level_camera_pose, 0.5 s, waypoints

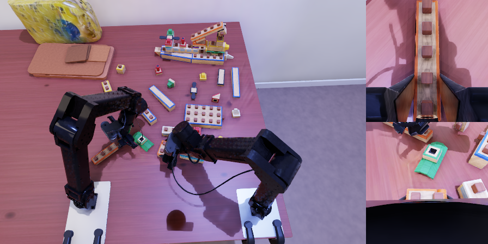R -79 830 321, -68 70 20, 28 0 96, 63. L -270 838 346, -40 85 -33, -65 -2 76, 31. Camera 851, 0 88 47, 100 0 0
R480708330432570520528500596063 L433709336460585467435498576031

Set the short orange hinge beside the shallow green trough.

R480708330432570520529500596023 L432709336459585465434500575000
